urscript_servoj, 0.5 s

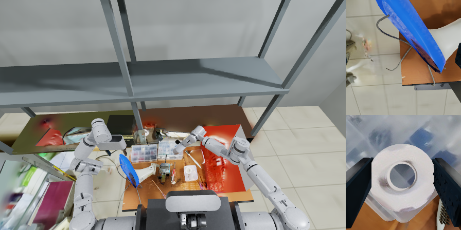R joints -13 107 7 -29 73 62 2, 553 7 79, 28 26 -92, 69 -72 1, 48. L joints -155 -66 128 -105 -74 132 -62, 414 400 294, -1 -3 -100, -3 -100 3, 94. Camera -64 56 1224, 65 -1 -76, -3 -100 -1
servoj([-0.2247, 1.8690, 0.1168, -0.5040, 1.2825, 1.0787, 0.0428]) # right
rq_move(124) # right
servoj([-2.6967, -1.1511, 2.2350, -1.8348, -1.2862, 2.3021, -1.0852]) # left
rq_move(0) # left

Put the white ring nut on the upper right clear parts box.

servoj([-0.2314, 1.8805, 0.1167, -0.4782, 1.2756, 1.0724, 0.0355]) # right
rq_move(144) # right
